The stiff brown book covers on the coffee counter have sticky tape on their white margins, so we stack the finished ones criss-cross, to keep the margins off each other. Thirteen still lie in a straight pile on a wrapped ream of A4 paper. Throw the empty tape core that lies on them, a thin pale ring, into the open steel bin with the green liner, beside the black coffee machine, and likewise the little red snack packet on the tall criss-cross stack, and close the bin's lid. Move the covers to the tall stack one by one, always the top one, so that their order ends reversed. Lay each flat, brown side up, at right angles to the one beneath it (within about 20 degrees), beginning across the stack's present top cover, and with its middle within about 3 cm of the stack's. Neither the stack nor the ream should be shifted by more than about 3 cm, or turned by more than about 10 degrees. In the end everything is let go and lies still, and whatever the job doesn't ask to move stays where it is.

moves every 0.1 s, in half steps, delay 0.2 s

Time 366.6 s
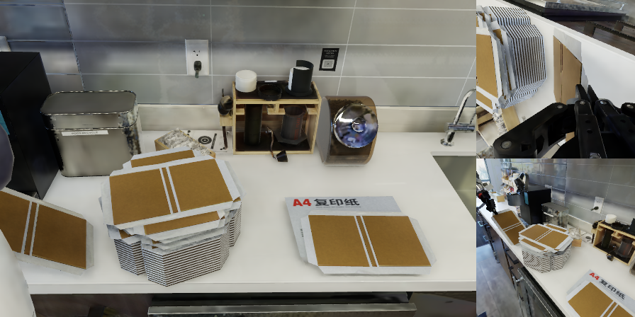C538 R371643382566573519431569478004e424556313

R512328490500502500497
R513330494500500500497
R516334494498496501497
R556366508500476500497
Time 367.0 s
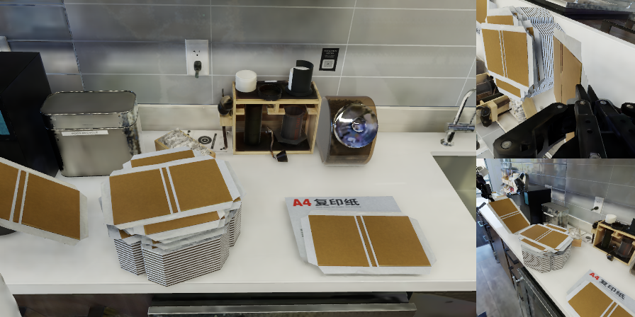C538 R372619381565573521431569478004e426552303

R595394520500456500497
R638432531503440497497
R670458533506430495497
R692478525509426492497
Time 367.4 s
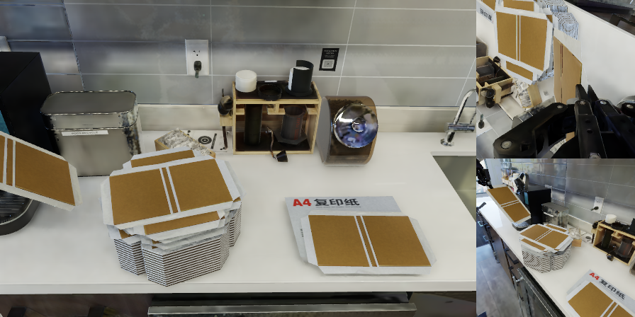C538 R376601385559576528432565466004e430549293

R699492517510426490497
R695502513509424492497
R686510512508422494497
R675516514505424496497
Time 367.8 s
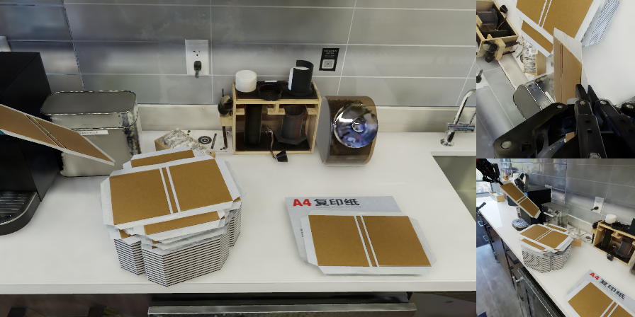C538 R399594395544576549449566444004e440547265

R666518516505426496497
R654518520503428497497
R645518525502432496497
R638518529502436496497
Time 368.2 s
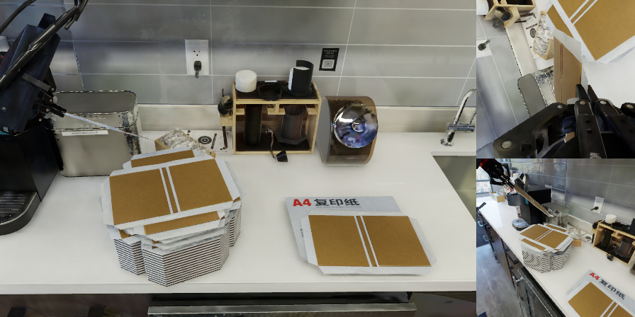C538 R427594401523574563473567431004e454552248

R632516534502438496497
R626512536502438499497
R624510540502440499497
R622504544502440499497
